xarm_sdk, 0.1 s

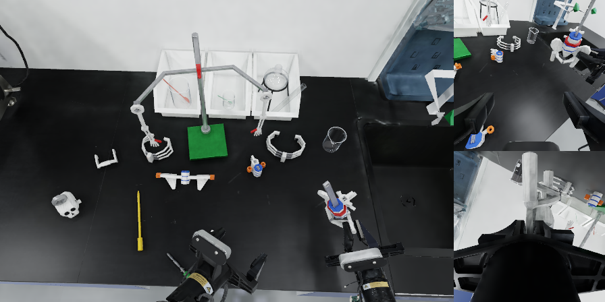R 349 -300 148, 97 8 -21, -16 89 -42, 8. L 292 -38 166, 66 -58 -47, -53 -81 24, 91. Camera 170 -13 839, 47 2 -88, 4 -100 0
right.set_servo_cartesian([348.7, -300.4, 147.7, -116.3, 62.2, -108.7])
right.set_gripper_position(69)
left.set_servo_cartesian([292.5, -38.3, 166.1, 152.6, -57.9, -9.7])
left.set_gripper_position(785)

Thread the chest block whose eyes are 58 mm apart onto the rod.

right.set_servo_cartesian([348.8, -300.4, 147.9, -116.2, 62.2, -108.7])
right.set_gripper_position(0)
left.set_servo_cartesian([283.6, -14.0, 121.0, 161.9, -54.9, -15.2])
left.set_gripper_position(786)
